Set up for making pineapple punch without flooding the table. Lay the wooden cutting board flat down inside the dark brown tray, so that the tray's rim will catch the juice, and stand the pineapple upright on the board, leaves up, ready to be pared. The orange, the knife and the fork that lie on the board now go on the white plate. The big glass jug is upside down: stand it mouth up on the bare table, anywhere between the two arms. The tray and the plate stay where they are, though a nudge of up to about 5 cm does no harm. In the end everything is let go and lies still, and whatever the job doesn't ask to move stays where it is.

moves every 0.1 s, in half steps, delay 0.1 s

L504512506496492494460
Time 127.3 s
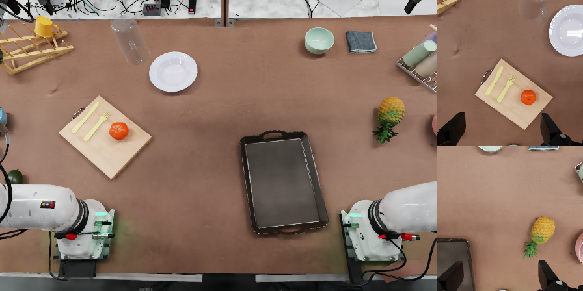C569 R636641404499599490600502507089e631589294 L369635402499600496600501497089e368587289

L506526510494484488460
L512544518490472478460
L516556524486464472460
L516562530484458468474
L518564534484456468481
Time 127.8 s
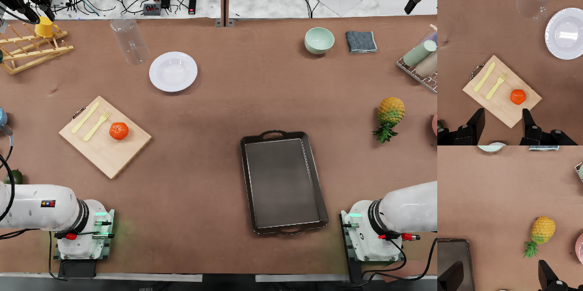C569 R636641404499599490600502507089e631589294 L370641403509599491599492510042e367587292

L520562536486456468494
L520560538488456468500
L520558536488456468500
L520558534488456468500
L520556534486456468500
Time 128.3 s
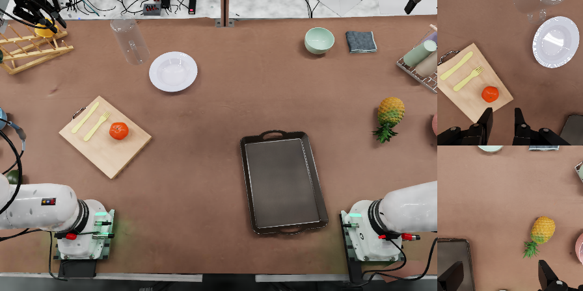C569 R636641404499599490600502507089e631589294 L374654409531594486589476538030e365589301

L520556534486456468500
L520558534486454468500
L520558534486454468500
L520558534486454468500
L518558532486454468500
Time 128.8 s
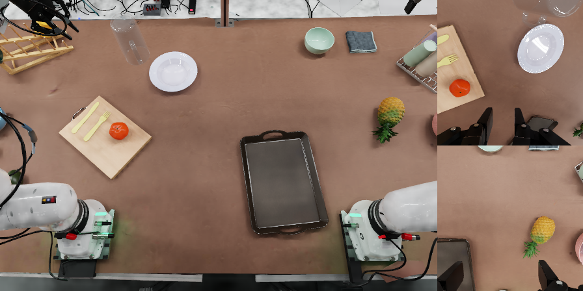C569 R636641404499599490600502507089e631589294 L377665414552584489570465563030e363592306

L518556532486454468500
L518556532486454468500
L518556534486454468500
L516556534486454468500
L516558534486454468500
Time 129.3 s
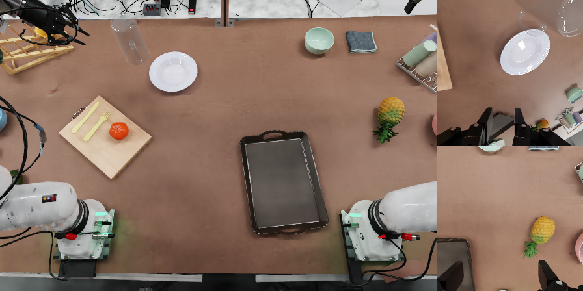C569 R636641404499599490600502507089e631589294 L380677420570571498542461582030e361593310

L514558532486456468500
L514558532486456468500
L514556534484454468500
L512556534484454470500
L512556534484454470500
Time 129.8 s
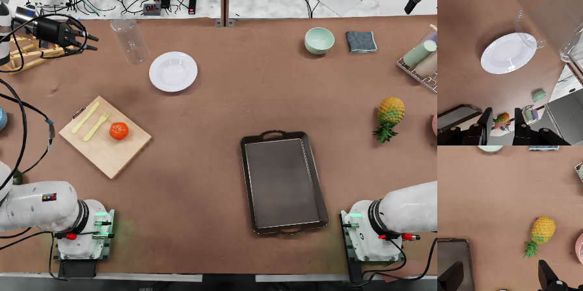C569 R636641404499599490600502507089e631589294 L383689425582556513510464593030e359596315

L512556534484454470500
L512556532484454470500
L514558532484456470500
L514558532484456468500
L514558534484456468500
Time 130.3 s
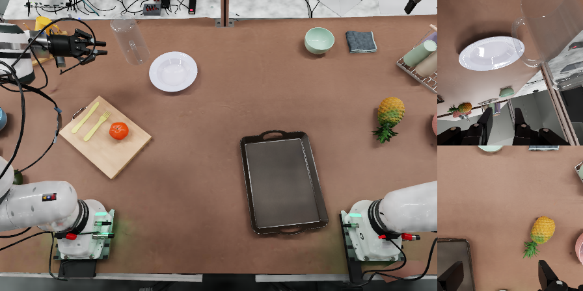C569 R636641404499599490600502507089e631589294 L386700431585542531478475594030e359599320

L510556532484458470500
L506542524488468478500
L504534522490472482500
L502526522492474484500
L502522520494476486500
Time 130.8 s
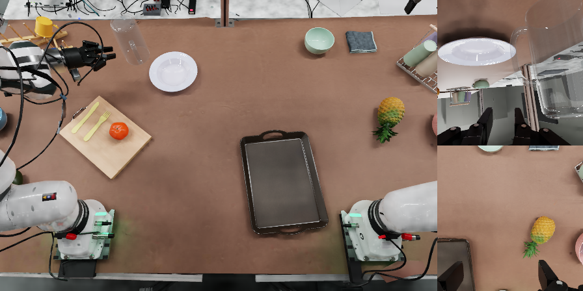C569 R636641404499599490600502507089e631589294 L388710435583532546455489589030e358602325

L502518514494480488500
L502518512496484490500
L500516512496484490500
L500516514496484492500
L500514512496486492500
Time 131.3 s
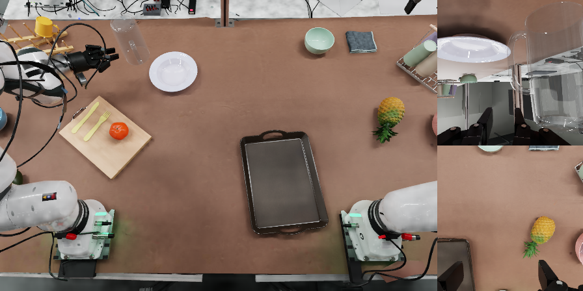C569 R636641404499599490600502507089e631589294 L389713437580528553446496584030e358604327

L500514512496486492500
L500512510498486492500
L498508508498490494500
L498506506500492498500
L498502506
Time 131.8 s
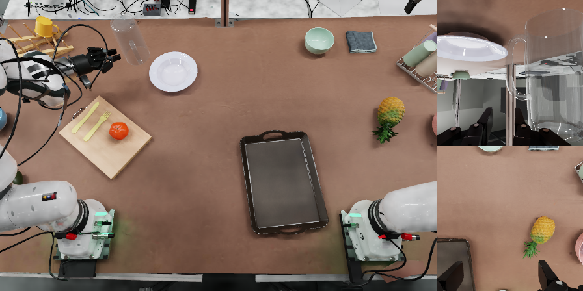C569 R636641404499599490600502507089e631589294 L390716439578526557441500581030e358605329

L496498506
L498498504
L498498504
hold
hold
